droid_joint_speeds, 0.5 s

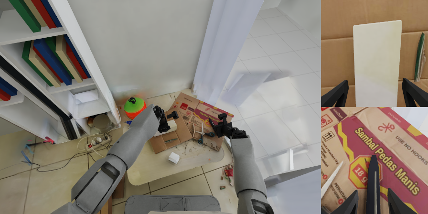R joints -4 0 -18 59 28 -10 34, 579 -294 50, 66 25 -70, 36 -93 0, 37. L joints 21 11 -38 -57 -33 32 53, 562 41 77, 8 -26 -96, -95 -31 1, 68. Torso joints -545. Base. Camera 161 60 990, 51 1 -86, 0 -100 0

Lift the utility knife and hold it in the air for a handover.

[-0.12, -0.03, 0.01, -0.31, -0.06, 0.15, -0.13, 0.58, -0.05, 0.34, -0.32, -0.75, -0.11, -0.10, 0.46, 0.34, 0.000, 0.001, 0.000, 0.000]
